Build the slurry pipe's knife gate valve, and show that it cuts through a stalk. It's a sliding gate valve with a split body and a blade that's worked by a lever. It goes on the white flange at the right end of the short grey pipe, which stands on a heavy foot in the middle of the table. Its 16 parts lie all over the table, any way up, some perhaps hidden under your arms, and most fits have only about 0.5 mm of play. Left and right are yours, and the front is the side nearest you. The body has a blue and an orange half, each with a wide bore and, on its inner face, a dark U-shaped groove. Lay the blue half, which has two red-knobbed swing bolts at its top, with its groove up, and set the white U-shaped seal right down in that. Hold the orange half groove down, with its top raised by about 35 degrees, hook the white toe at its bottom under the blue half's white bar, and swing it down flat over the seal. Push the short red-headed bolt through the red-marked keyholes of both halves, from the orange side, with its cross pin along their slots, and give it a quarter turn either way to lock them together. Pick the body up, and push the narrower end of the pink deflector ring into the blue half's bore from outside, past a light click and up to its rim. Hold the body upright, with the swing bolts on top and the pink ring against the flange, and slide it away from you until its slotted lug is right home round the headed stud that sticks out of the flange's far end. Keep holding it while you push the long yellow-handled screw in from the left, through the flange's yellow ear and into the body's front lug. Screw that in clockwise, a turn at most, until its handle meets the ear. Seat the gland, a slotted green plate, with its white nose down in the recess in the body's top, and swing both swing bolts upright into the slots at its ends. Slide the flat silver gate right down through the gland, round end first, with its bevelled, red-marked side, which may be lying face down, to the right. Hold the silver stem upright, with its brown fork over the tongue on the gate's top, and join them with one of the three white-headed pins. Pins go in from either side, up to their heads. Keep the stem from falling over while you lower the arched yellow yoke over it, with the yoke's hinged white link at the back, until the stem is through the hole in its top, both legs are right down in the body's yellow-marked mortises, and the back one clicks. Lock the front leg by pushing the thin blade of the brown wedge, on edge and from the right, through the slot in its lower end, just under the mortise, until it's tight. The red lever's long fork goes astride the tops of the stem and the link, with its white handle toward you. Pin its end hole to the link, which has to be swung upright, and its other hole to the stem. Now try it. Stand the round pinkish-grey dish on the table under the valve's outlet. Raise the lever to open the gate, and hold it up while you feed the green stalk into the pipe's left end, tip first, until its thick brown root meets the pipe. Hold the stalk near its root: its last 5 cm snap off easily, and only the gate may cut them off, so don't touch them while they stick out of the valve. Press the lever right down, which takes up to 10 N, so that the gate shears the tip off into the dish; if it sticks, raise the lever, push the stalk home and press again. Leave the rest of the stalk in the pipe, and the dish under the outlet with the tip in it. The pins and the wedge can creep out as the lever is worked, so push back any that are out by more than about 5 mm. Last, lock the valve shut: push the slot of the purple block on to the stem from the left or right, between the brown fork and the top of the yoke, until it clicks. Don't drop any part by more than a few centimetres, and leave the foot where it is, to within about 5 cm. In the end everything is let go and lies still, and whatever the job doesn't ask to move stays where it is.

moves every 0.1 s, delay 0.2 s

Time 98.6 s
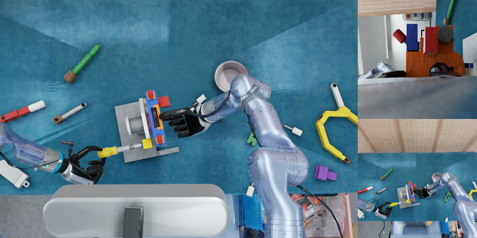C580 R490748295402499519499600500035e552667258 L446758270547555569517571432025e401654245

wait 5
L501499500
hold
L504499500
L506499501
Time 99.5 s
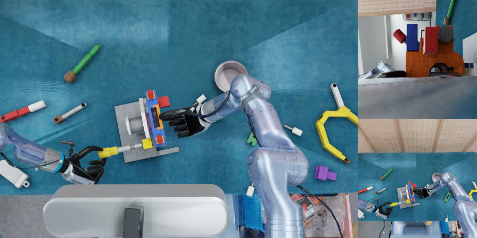C580 R490748295402499519499600500035e552667258 L447758270547555569518571431025e401654245

L506499501
L506499502
L507500502
L507500501
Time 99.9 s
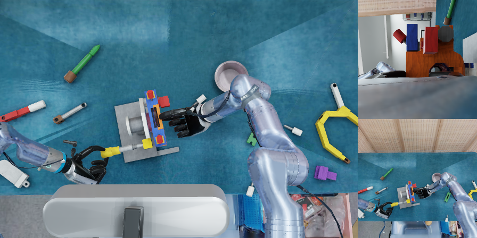C580 R490748295402499519499600500035e552667258 L449758270547555569518571432025e401653246

L507500500
L508500501
L507499501
L507499500
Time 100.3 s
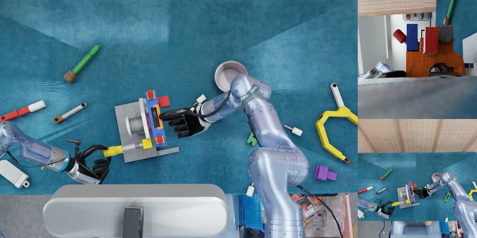C580 R490748295402499519499600500035e552667258 L451758271547555569518571432025e402653246

L507500500
L506500501
L507500501
L508500501
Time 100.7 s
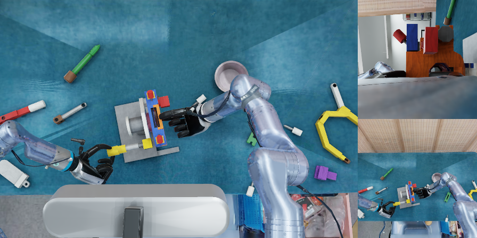C580 R490748295402499519499600500035e552667258 L453758272547555569518571432025e403653247

L507499501
L507499501
L508499501
L507499501
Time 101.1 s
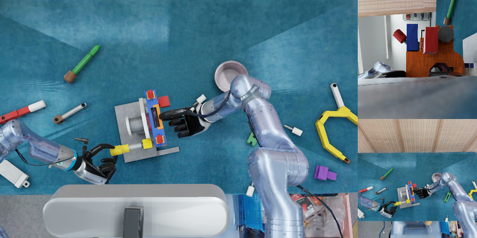C580 R490748295402499519499600500035e552667258 L455758272547555569518571432025e404653248

L507499502
L509500502
L508500502
L507499501
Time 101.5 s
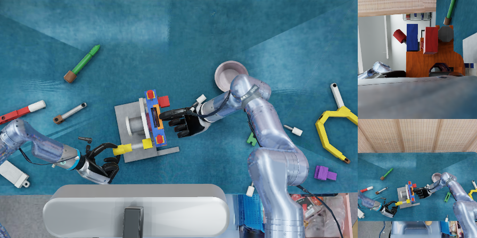C580 R490748295402499519499600500035e552667258 L458758272547555569518571431025e406653249

L507499501
L507499501
L507499502
L508500502
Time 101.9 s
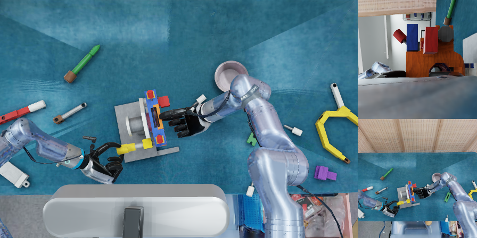C580 R490748295402499519499600500035e552667258 L460758273547555569518571432025e407653249

L507500502
L505499501
L504499501
L504500501
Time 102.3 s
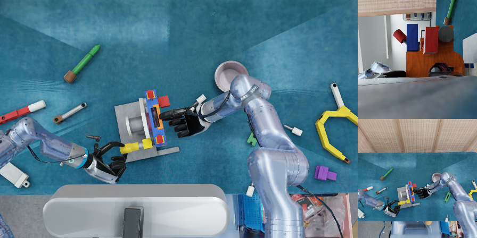C580 R490748295402499519499600500035e552667258 L462758273547555569518571431025e408653250

L504500501
L504499501
L504499501
L503500500
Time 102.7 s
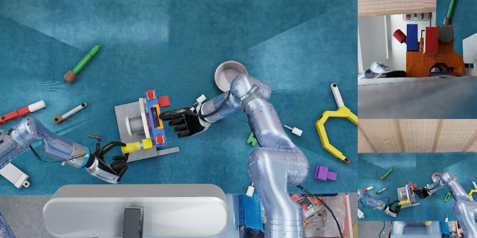C580 R490748295402499519499600500035e552667258 L463758274547555569518571431025e408653250

L502500500
hold
hold
hold
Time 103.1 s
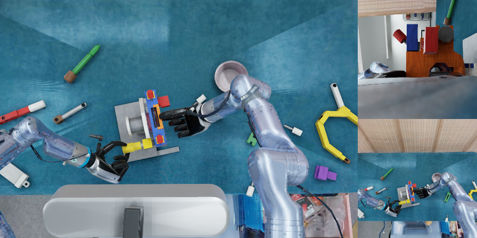C580 R490748295402499519499600500035e552667258 L464758274547555569518571432025e408653250

hold
L501499500504500500490
L501499500508500501490
L500499500516500503490
L500499500522500505490
L500499500524499505490
L500500500524500505490
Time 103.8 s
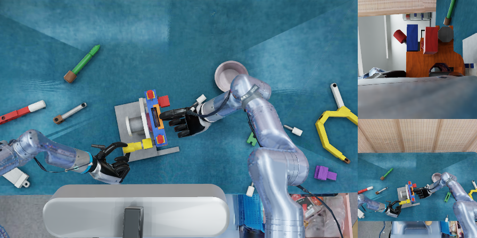C580 R490748295402499519499600500035e552667258 L464758274546544577515582445025e405651248

L500500500525500505490
L500500500525499505490
L500500499526499505490
L500500499527499505490
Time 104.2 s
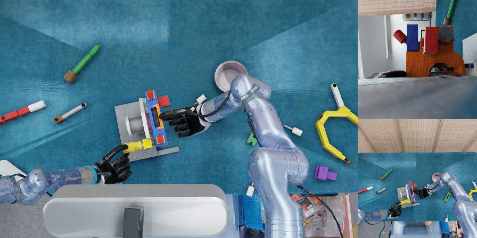C580 R490748295402499519499600500035e552667258 L465758274544518588508597477025e396656241

L500500499526499504490
L500500499525499504490
L500500499523499504490
L501500499522499504490
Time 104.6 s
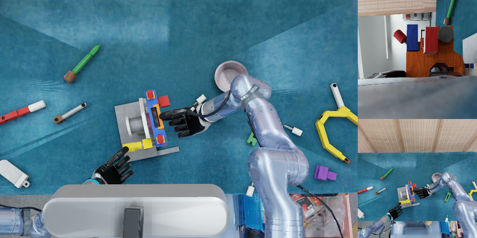C580 R490748295402499519499600500035e552667258 L465758274543487589500599514025e388677230

L501500499521500504490
L500500499521500504490
L500500499521500504490
L501500499522500504490
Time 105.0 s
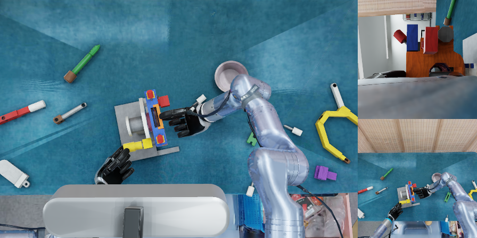C580 R490748295402499519499600500035e552667258 L465759274545463582494590544025e389695216

L501500499524500505490
L501500499526500506490
L501500498520500504490
L501500498513500503490
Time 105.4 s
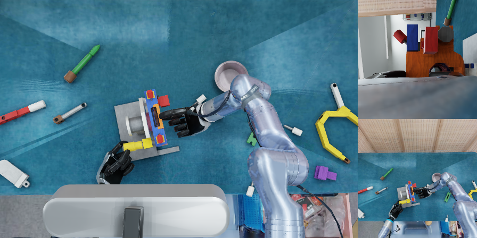C580 R490748295402499519499600500035e552667258 L465759274548442566489570570025e395707206

L501500499506500502490
hold
hold
hold
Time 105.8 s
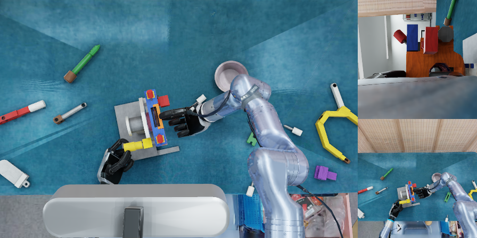C580 R490748295402499519499600500035e552667258 L465759274550434556486558580025e402713204

hold
L500500499500501500524
L500500499500501500524
L500500499500501500519
L500501499500500500505
hold
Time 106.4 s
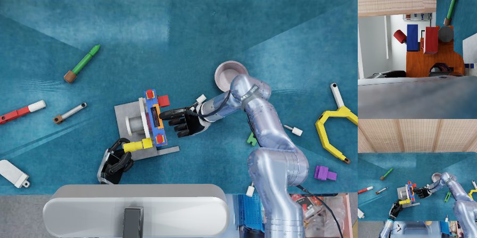C580 R490748295402499519499600500035e552667258 L465759274550434556486558581036e402713204

hold
hold
L500500500494500499500
L500500500487500497500
L498500501478500495500
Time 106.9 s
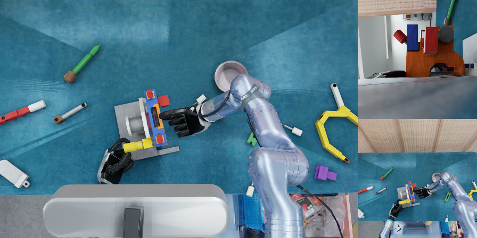C580 R490748295402499519499600500035e552667258 L466759274550434557487559580037e401712204

L497500501472500494500
L497499501472500494500
L498500501474499495500
L499500501475499495500
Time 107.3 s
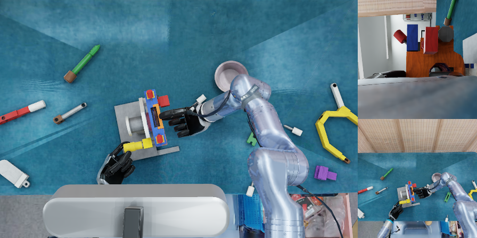C580 R490748295402499519499600500035e552667258 L466759273546452574492581558037e391702208

L499500501475500495500
L499499502474501495500
L500498502473500494500
L501497502470500494500
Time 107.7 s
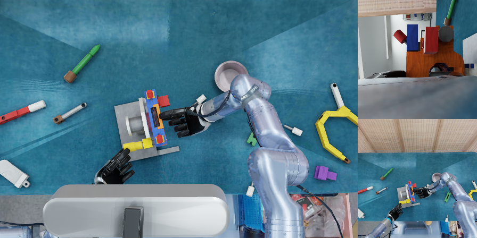C580 R490748295402499519499600500035e552667258 L465759273543479588498597524037e387686221

L502497502468501494500
L501496503469501494500
L501496502469501493500
L503496501470501493500
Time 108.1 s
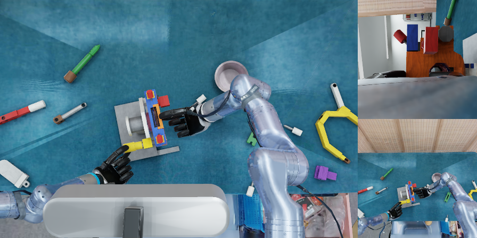C580 R490748295402499519499600500035e552667258 L465759273542515590507598480037e394661239

L503495501470502493500
L504496499470502493500
L504498497470502493500
L505499495472502493500
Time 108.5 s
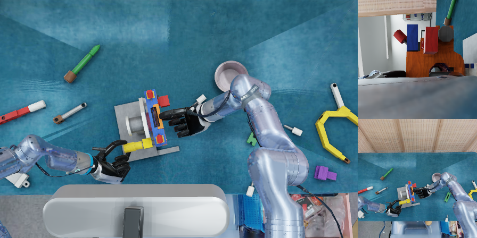C580 R490748295402499519499600500035e552667258 L464759275544547576517579441037e410650250

L504499494475503493500
L503500494483502495500
L502500494490501497500
L502500497495500499460
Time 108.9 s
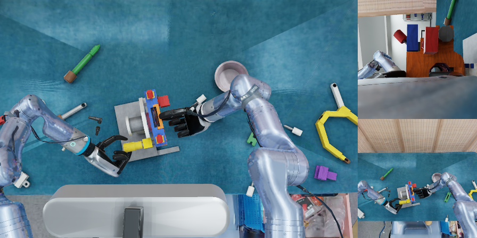C580 R490748295402499519499600500035e552667258 L465758275549567555521552417037e418664255

L502500498498500499460
L501500499500500499478
L501499499500500499478
L501499499500500500478
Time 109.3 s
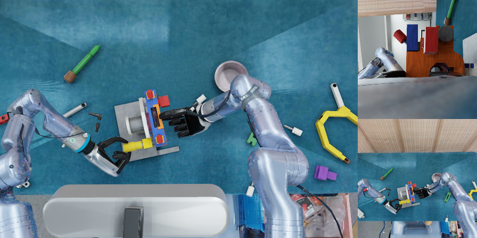C580 R490748295402499519499600500035e552667258 L465758275551570551522546414027e419671255

hold
hold
hold
hold
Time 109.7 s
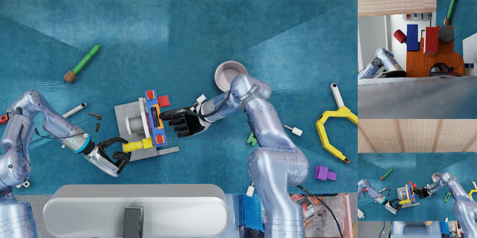C580 R490748295402499519499600500035e552667258 L465758274550570551522546414027e419670255

L501500499503501500490
L501500499506501501490
L500500499514500503490
L500500499520500504490
L500499499523500505490
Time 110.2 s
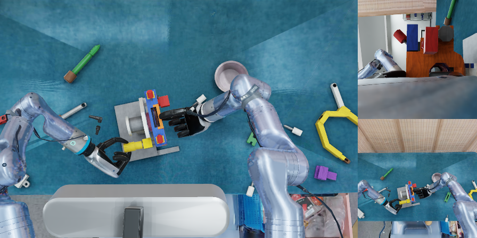C580 R490748295402499519499600500035e552667258 L465758274550566556521553418027e418665255

L500499500524500506490
L500500500524499506490
L500500501525499505490
L499500500524499505490
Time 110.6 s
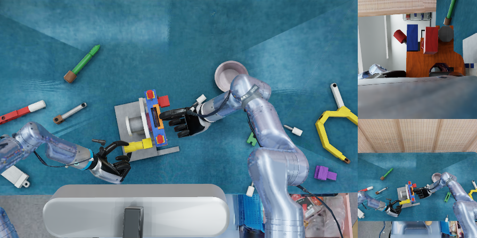C580 R490748295402499519499600500035e552667258 L465758274547548574516578440027e411650251

L499500500524498505490
L499500500524498505490
L499500501525498505490
L500500501525499505490
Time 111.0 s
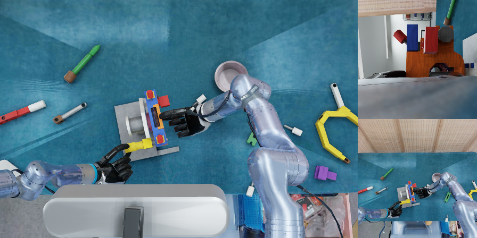C580 R490748295402499519499600500035e552667258 L466758274544522587509595471027e399654243

L500500501524498504490
L500500500523498504490
L500500500522499504490
L500500500520499503490
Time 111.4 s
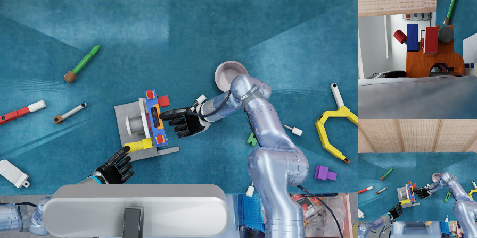C580 R490748295402499519499600500035e552667258 L466758274544494590502600506027e387675229

L500500500519499503490
L500500500518499503490
L500500500518499503490
L500500500517500504490
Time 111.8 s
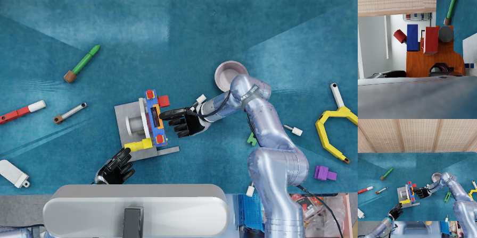C580 R490748295402499519499600500035e552667258 L466759274544472585496594533027e386693213

L500499500516500503490e512522474
L500500500516500503490
L501499500516500504490
L501499500518499504490
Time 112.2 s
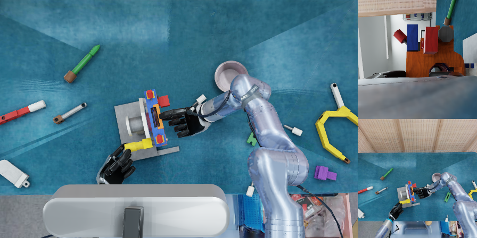C580 R490748295402499519499600500035e552667258 L466759274546455577493584554027e390703201

L500499500520500504490
L500499499517500504490
L501499499513500504490
L501499500507500502490
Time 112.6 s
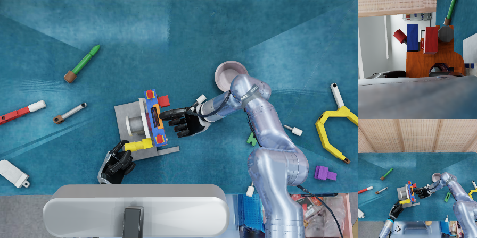C580 R490748295402499519499600500035e552667258 L466759274548440564488568573027e397710196

hold
hold
hold
L500499499500500500522
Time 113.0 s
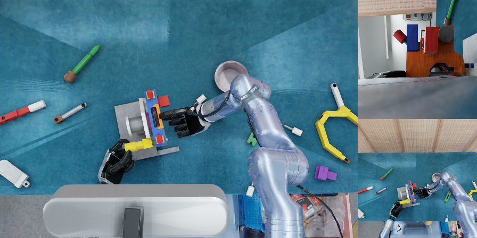C580 R490748295402499519499600500035e552667258 L466759274550436558487561578027e400713196

L500500499500500500522
L500500500500500500518
L499500501500499500506
hold
hold
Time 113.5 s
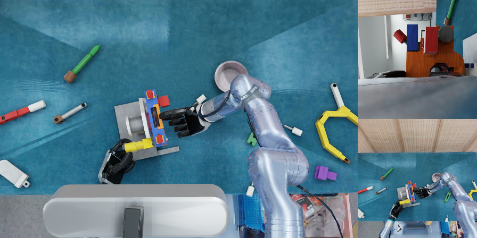C580 R490748295402499519499600500035e552667258 L466759274550436558487561578037e400713196

hold
L499500500494500499500
L499500500488500497500
L498501500482500496500
L498501500478500496500
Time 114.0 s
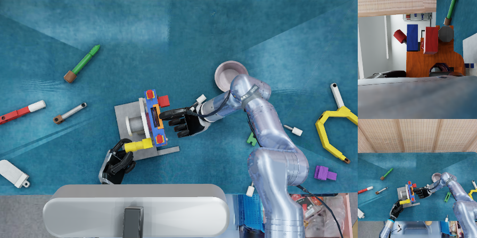C580 R490748295402499519499600500035e552667258 L467758274549438562488565575037e398712196

L498501499478499495500
L498501499480499494500
L499500500480500495500
L499500501480500496500
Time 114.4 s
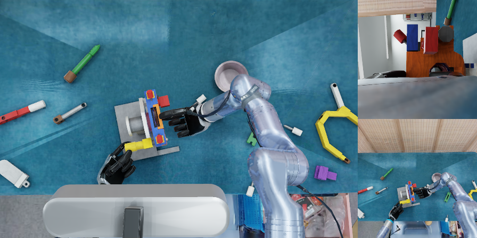C580 R490748295402499519499600500035e552667258 L466759274546455577492584554037e391703198

L499500501479500496500
L499500500478500496500
L500498501477501495500
L501498501476501495500
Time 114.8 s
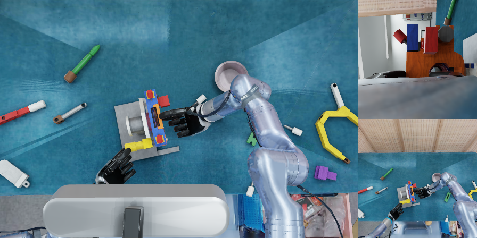C580 R490748295402499519499600500035e552667258 L466759274543477588498596527037e386691213

L501497502474501495500
L502497501473501495500
L500497502473501495500
L501497502472501494500
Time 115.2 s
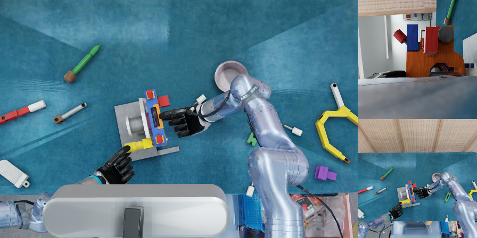C580 R490748295402499519499600500035e552667258 L466759273542507591506599490038e390668233

L501496503472501494500
L503495502472502494500
L503497499470503493500
L504498495469504492500
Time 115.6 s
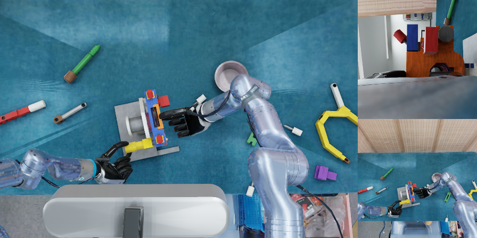C580 R490748295402499519499600500035e552667258 L465759275542539582515586452038e409649249

L502499494472504493500
L503500493474503494500
L501500494482502496500
L501500493489502497500
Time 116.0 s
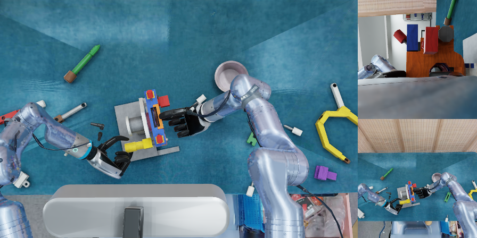C580 R490748295402499519499600500035e552667258 L466758276548564560521558421038e420658256

L500501496495501499460
L500501497498500499460
L500500499500500500479
L500500499500500500479
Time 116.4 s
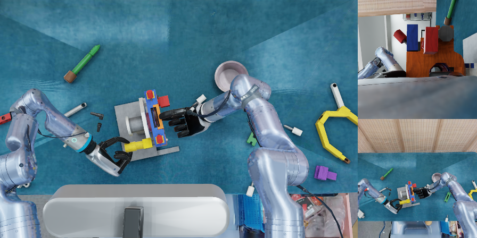C580 R490748295402499519499600500035e552667258 L466758275551570550522546414026e422671256

L500500499500500500479
hold
hold
hold
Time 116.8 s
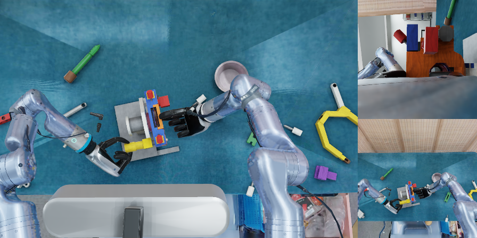C580 R490748295402499519499600500035e552667258 L466758275551570551522546414026e422670256

hold
L500500499502500501490
L500500499505501501490
L500500500510501502490
L500500499515500503490
L500499499517499504490
L500499499518499505490
